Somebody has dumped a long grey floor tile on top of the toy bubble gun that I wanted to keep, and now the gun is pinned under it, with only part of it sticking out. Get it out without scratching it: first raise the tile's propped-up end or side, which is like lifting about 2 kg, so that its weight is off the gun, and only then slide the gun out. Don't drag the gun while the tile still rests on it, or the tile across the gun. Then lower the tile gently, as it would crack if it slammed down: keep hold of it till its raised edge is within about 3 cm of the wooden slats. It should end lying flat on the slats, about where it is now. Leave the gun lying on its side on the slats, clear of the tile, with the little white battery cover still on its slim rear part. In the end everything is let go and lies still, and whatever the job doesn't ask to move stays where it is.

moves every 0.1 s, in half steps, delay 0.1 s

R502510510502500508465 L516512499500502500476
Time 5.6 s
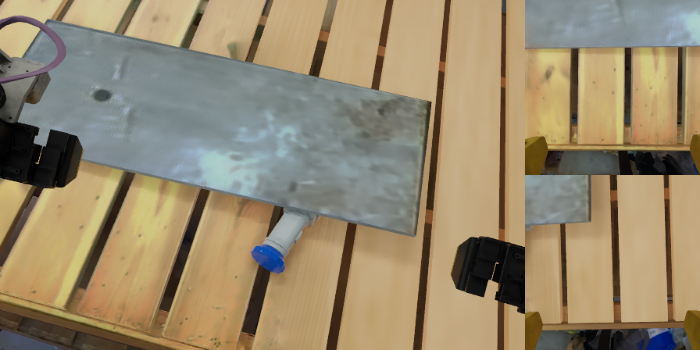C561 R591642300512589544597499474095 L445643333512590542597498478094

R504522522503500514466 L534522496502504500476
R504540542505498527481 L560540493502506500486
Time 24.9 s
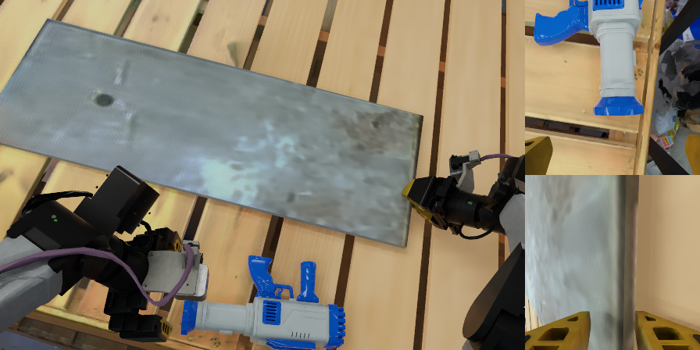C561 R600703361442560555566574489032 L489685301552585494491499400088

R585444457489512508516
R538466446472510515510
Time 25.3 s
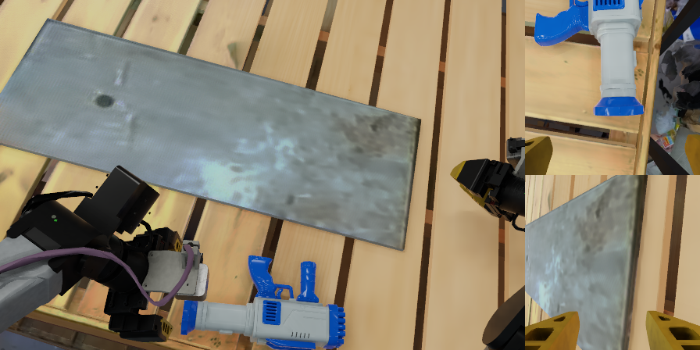C561 R608686361445558560569572495044 L489685301552585494491499400088

R507528452465510521500
R507552454463512521500
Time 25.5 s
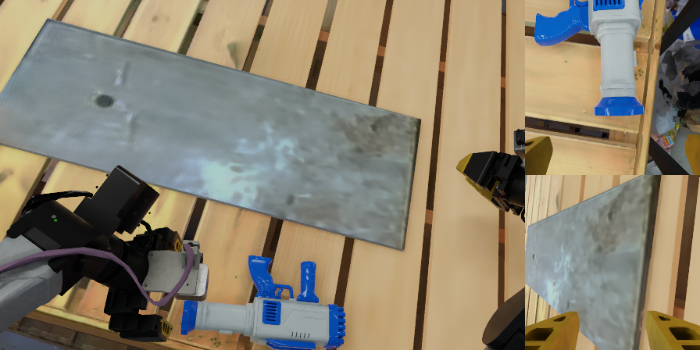C561 R608684360444558559569572495044 L489685301552585494491499400088

R510560457465512519500
R515558460467512519500
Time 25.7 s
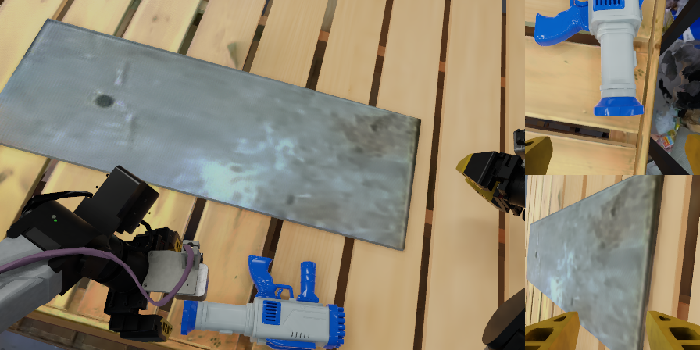C561 R607684359443558558568573494044 L489685301552585494491499400088

R516558464469512516500
R513556471472512515500
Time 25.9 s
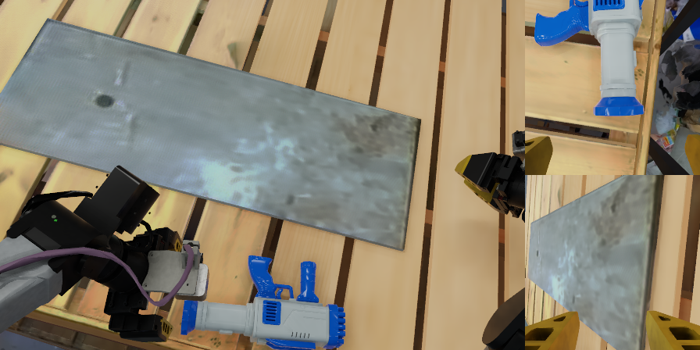C561 R607686358441559556565575490044 L489685301552585494491499400088

R514546477478510510500
R509530484485508505500
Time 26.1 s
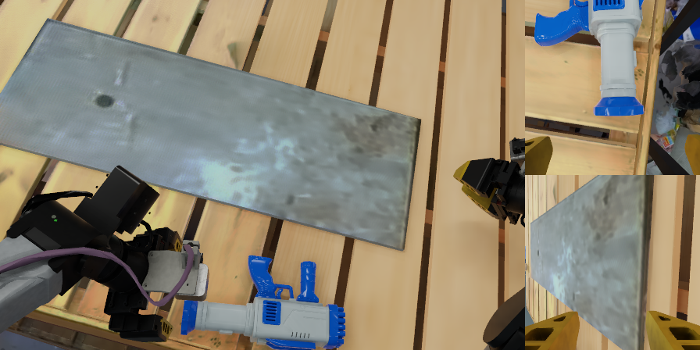C561 R608690356441560554563576484044 L489685301552585494491499400088

R502518489490504502500
R499510496
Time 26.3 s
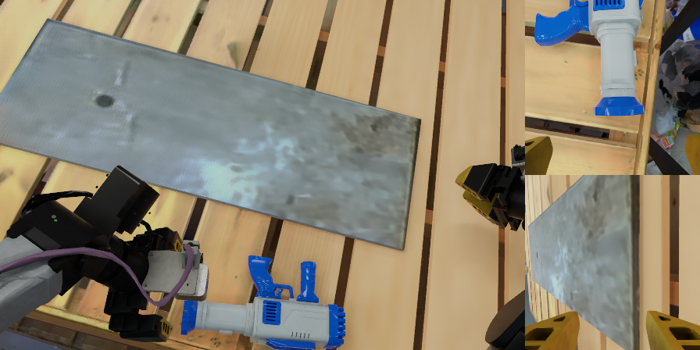C561 R609691355441561553561577481044 L489685301552585494491499400088

hold
hold
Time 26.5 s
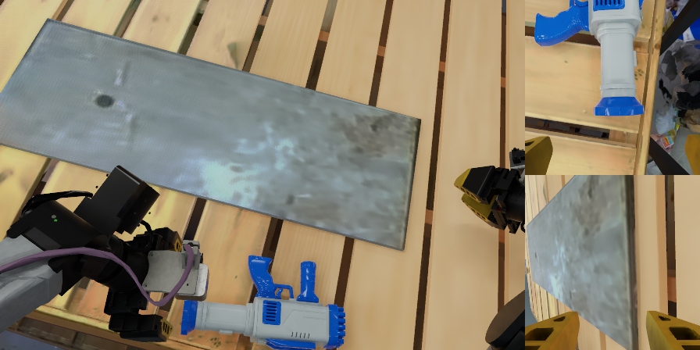C561 R609692355441561553561576480044 L489685301552585494491499400088

hold
hold
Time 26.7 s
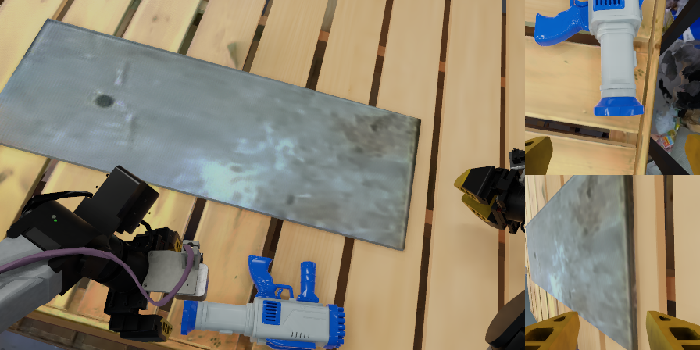C561 R609691355441561553562576480044 L489685301552585494491499400088

hold
hold
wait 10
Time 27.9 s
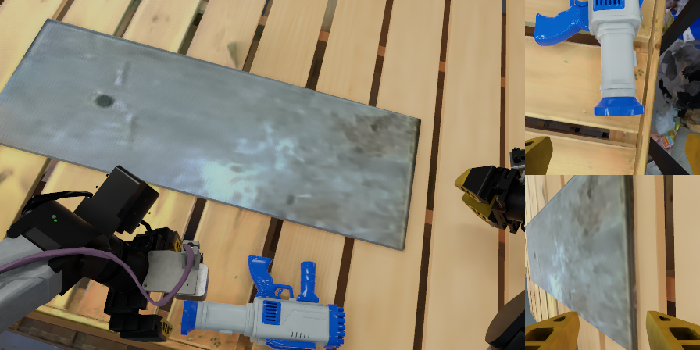C561 R609691355442561553562576480044 L489685301552585494491499400088

hold
hold
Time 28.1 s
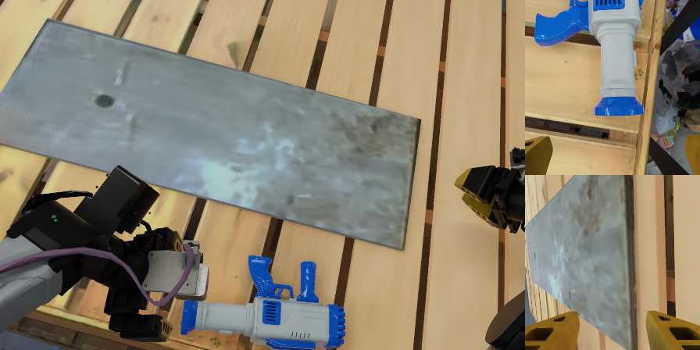C561 R609691355442561553562576480044 L489685301552585494491499400088

hold
hold
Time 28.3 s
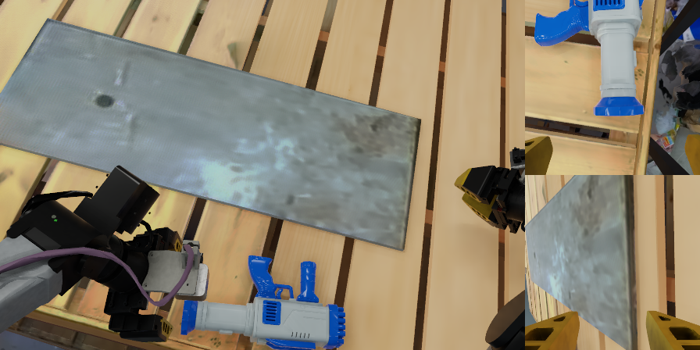C561 R609691355442561553562576480044 L489685301552585494491499400088

done
